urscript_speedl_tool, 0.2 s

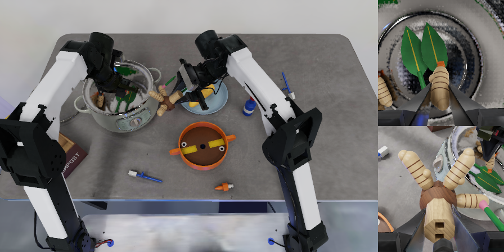R -42 563 400, -71 69 -14, -39 -21 90, 26. L -229 608 455, 9 96 28, 94 1 -35, 19. Camera 739, 0 88 47, 100 0 0

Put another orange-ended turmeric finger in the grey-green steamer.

speedl(in_tool([-0.003, 0.000, -0.005, 0.00, 0.00, 0.00]), a=5) # right
rq_move(255) # right
speedl(in_tool([-0.010, 0.001, 0.048, 0.00, 0.01, 0.00]), a=5) # left
rq_move(255) # left
